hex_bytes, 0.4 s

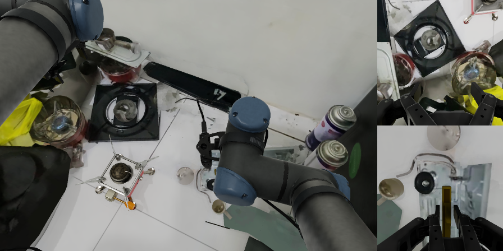R 109 743 267, 0 100 0, -3 0 100, 26. L -309 545 473, 0 100 0, -50 0 -87, 87. Camera 766, -1 87 49, 100 1 0

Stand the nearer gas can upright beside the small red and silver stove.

8018007707F67FC7F4B48800800800800800800000
